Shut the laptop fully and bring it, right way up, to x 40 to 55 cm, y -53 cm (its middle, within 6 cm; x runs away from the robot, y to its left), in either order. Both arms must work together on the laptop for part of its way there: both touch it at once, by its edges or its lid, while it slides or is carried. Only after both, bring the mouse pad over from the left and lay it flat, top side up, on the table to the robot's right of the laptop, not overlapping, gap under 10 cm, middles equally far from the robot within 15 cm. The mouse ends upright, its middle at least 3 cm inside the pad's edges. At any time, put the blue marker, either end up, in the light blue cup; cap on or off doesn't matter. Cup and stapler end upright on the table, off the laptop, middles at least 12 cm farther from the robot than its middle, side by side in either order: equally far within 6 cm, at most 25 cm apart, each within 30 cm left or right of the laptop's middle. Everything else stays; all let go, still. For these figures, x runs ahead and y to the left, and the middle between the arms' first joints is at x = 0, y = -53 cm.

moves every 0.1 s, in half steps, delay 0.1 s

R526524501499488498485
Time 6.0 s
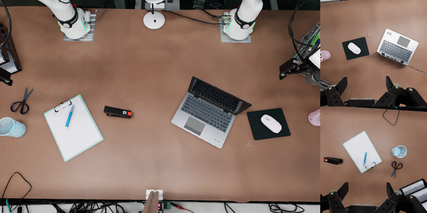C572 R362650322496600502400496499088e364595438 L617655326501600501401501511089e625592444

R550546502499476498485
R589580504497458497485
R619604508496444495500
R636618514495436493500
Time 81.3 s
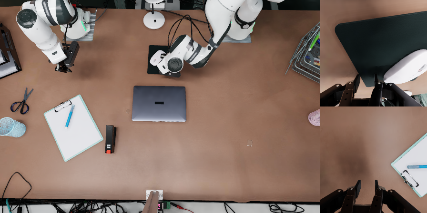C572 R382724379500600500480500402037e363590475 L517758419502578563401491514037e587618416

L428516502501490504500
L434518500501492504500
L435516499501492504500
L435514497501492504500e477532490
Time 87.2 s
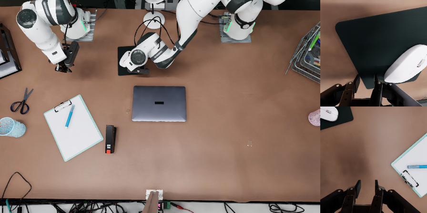C572 R382724379500600500480500402037e363590475 L469759421494583556401490505037e567637419

L434516491485494501500
L432510485485492501500e470534518
L423512484484492502500
L419512484482492503500e466542522
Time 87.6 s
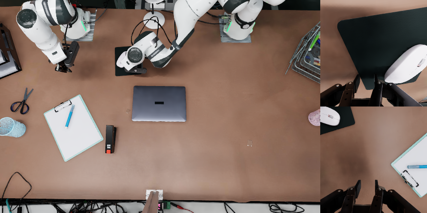C572 R382724379500600500480500402037e363590475 L465759420493584554401490504037e565639420

L411514485480492503500
L421518490484494502500
L429520487484492502500e466550522
L419522484481492501500
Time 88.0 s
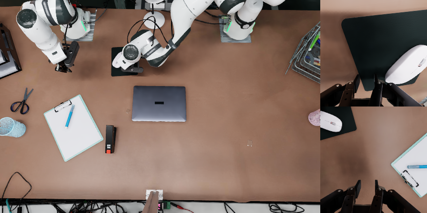C572 R382724379500600500480500402037e363590475 L459759419492586550401490501037e563641422

L425526488484494502500e462560523
L431524488484494502500
L441526491488496502500e470554518
L446530488487496501500
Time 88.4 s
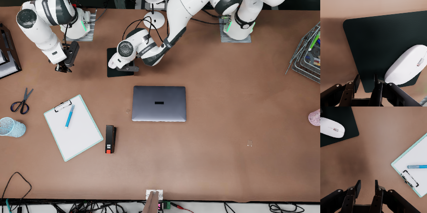C572 R382724379500600500480500402037e363590475 L452759419491589545401490500037e560645424

L453526488487496501500
L466522489489496500500
L471524492492498501500
L473522491492498501500
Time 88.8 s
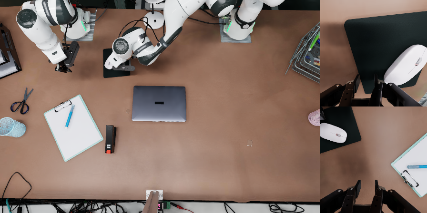C572 R382724379500600500480500402037e363590475 L447759418490590542401489499037e557649426

L472522489492498501500
L473524491491498499500
L479524491491498499500
L485520493493498498500e490528506
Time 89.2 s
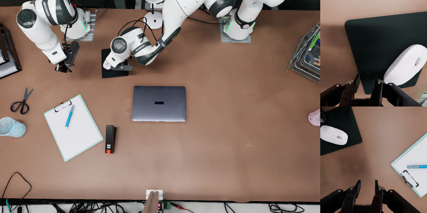C572 R382724379500600500480500402037e363590475 L445759417489591541401489498037e556650427

L485520493493498498500
L486518492494498500500
L500500500500500500500
L500500500
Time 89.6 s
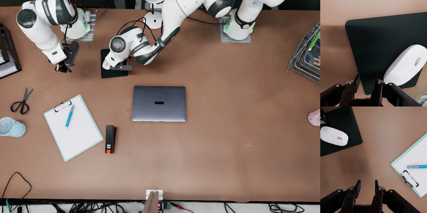C572 R382724379500600500480500402037e363590475 L444759417489591540401489498037e556651427

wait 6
L504468500
L506436500
L532396488497502499500
L557360476496504500500
R516510524498498507500 L605360456490508497540
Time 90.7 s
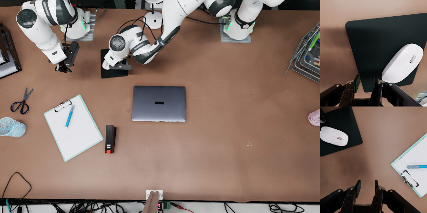C572 R382724379500600500480500402037e363590475 L443755416488591539401488498037e557648427

R533518547498496516500 L650376438487514494540
R558532585496492527500 L680402429485518493540
R576538610493490537500 L697420427483518494537
R585538628491486544500 L696430429483518494524
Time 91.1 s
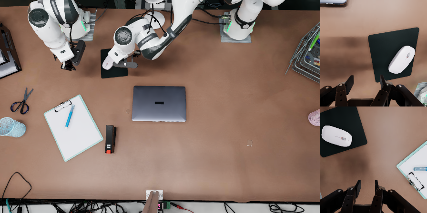C572 R387728386493600501481500402037e365590476 L457739406490593534401489503071e566631426

R583536633489486545500 L690432432481518496511
R578534631488486547500 L684432434480518497500
R573532628490486547500 L681430435478518500500
R574536626493488548500 L681430435478518500500
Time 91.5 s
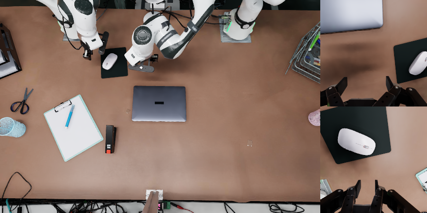C572 R402735406471596496488492401037e369591479 L481732393495596528401491512088e579615427

R582542625496488546500 L680430433478518500500
R585544609499490541500 L678430434478518498500
R587548597504492537500 L676430433478518498500
R572552571507498525500 L674432435478520500500
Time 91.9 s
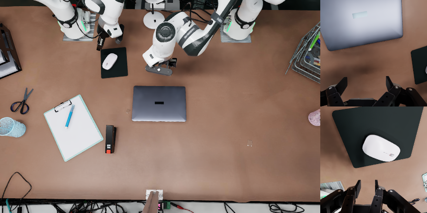C572 R411740424451586486499483401037e376592472 L504724381497598519402493520088e592604432

R560556550510502515500 L672432434478520500500
R545560528510504509500 L671434437478518500500
R531558514505504507500 L669434438478518500500
R520546503503502507500 L653440446480516499500
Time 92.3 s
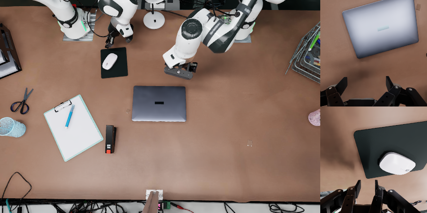C572 R419748432446583488500486401037e386595451 L527716368499599510404496529088e603597438

R515536499500500506500 L638444453482516498500
R510528494 L604456471485512499500
R509522490 L575466484489510500500
R507514491 L546478497492508501500
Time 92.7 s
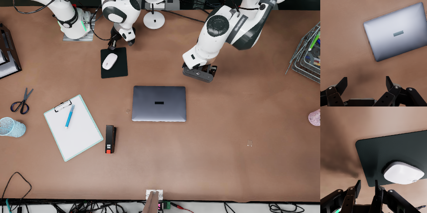C572 R420754433445583490499488401037e390599440 L545710359500600503406499534088e611593443

R507508491 L527484504494506500500
R507502491 L520488507496504500500
R507500491 L518488508496504500500
R507498491 L518486508496504500500
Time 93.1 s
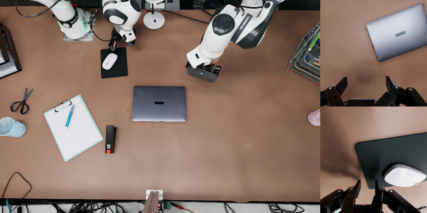C572 R420756433445583491499488401037e391601438 L547709358500600502406499535088e613593445

R505498492 L517486506496504500500
R504498494 L515486507
R503500497 L513488506
L508492503
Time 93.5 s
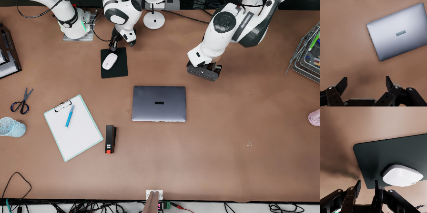C572 R421755432444582489500487401037e392601438 L549708359500600501407500537088e614592446

L503498503
hold
L496504500
L495504498
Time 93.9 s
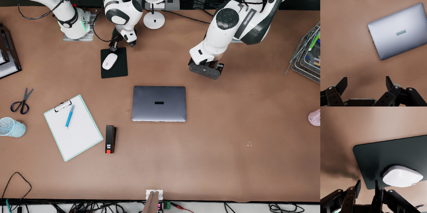C572 R421756432444582489500487401037e392602437 L550707360500600500407500537088e615592448

L496504495
L496504495
L496504495
L496504495
L496504495
L496502495
L496502495
L496500495
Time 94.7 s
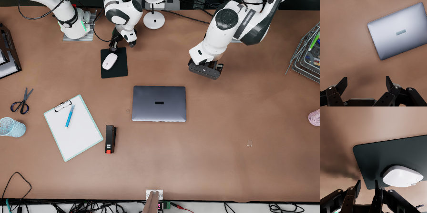C572 R421756432444582489500487401037e393602437 L550707360500600500407500537088e615592448

L497498497
hold
hold
hold
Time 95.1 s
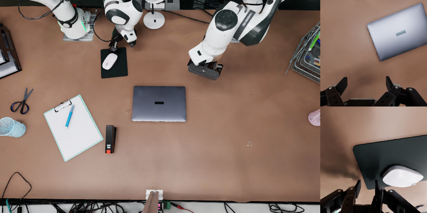C572 R421756432444582489500487401037e393602437 L549707359500600500407500537088e615592447

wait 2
R499502503
R498508505
R498514507
R497520510
R498524511
R497528514
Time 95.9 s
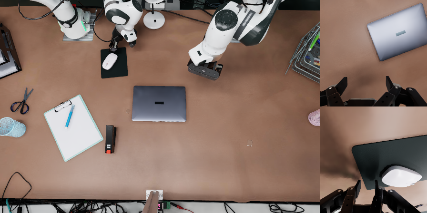C572 R422756432444582487501485401037e393602437 L549707359500600500407500537088e615592447

R496528512
R498528511
R501528502
R504528494
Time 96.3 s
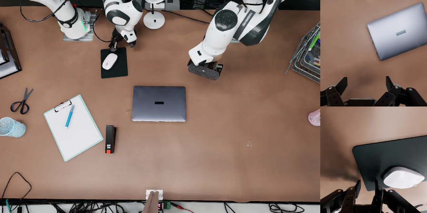C572 R421757432443581487501485401037e394603436 L549707359500600500407500537088e615592447

R505522485e507514478
R505522479
R505526479506502498500
R504528481506502498500
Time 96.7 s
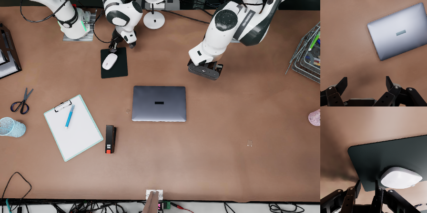C572 R421757430443581486501484401037e394603435 L549707359500600500407500537088e615592447

R504526483507502497500
R504522481507502497500
R503518475507502497500
R501512470507502497500
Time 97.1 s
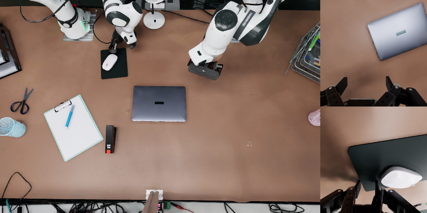C572 R421757429443581486500484401037e393603435 L549707359500600500407500537088e615592447

R501514470508500499500
R504518471508500499500
R506520470507500497500
R508520471507500497500
